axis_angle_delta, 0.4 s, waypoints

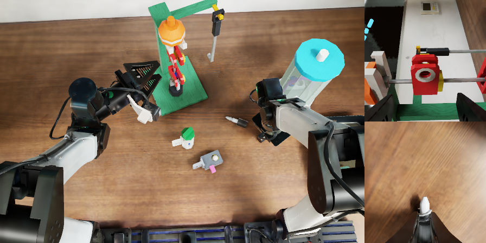R 297 -268 18, 15 -24 -96, -83 -56 1, 12. L 384 62 246, 57 -82 -1, 0 1 -100, 58. Camera -1 5 890, 36 0 -93, -4 -100 -1

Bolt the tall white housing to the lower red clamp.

right position: 1.6 0.3 3.6; rotation: 0.04 0.68 0.73 0.1; gripper: 0.0
left position: -2.7 -0.7 -0.4; rotation: -0.44 0.87 0.23 12.8; gripper: 6.6
